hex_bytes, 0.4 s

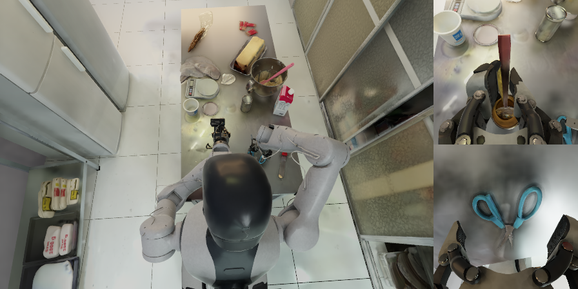R 234 1137 405, 0 100 0, 92 1 -40, 121. L 18 992 503, 2 45 89, 100 -4 0, 11. Camera 1182, -1 93 38, 100 1 0

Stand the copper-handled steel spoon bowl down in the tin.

8008008008008008000006F97F48467FD80B7FCFFF
